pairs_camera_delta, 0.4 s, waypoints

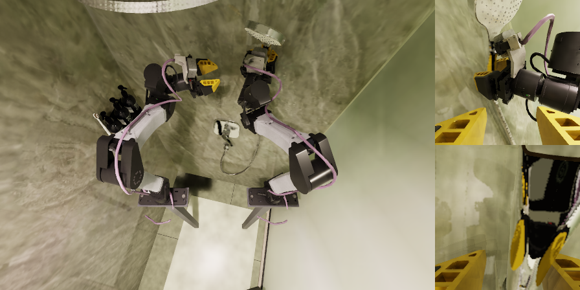R 156 -308 667, 35 -94 8, 90 31 -32, 48. L -7 -226 641, 98 -18 -10, 16 96 -21, 46. Camera 856, -2 -46 -89

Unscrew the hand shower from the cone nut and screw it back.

R: position x=-16 y=+68 z=-27 rotation rx=+3.4 ry=-5.0 rz=-9.3 grip=+19 | L: position x=+0 y=+0 z=+0 rotation rx=+0.0 ry=+0.0 rz=-0.1 grip=+1
